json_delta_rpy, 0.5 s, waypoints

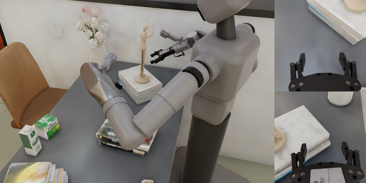R 445 -162 141, 72 51 -46, 58 -81 1, 70. L 442 187 141, 29 -64 -71, -93 -36 -5, 70. Camera -317 921 892, 50 -62 -60, -78 -63 0

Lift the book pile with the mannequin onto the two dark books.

{"right": {"position": {"x": -8.7, "y": 1.4, "z": -12.0}, "rotation": {"roll": -1.1, "pitch": 1.3, "yaw": 1.8}}, "left": {"position": {"x": 7.7, "y": -28.4, "z": -9.9}, "rotation": {"roll": 0.8, "pitch": 0.7, "yaw": -6.8}}}
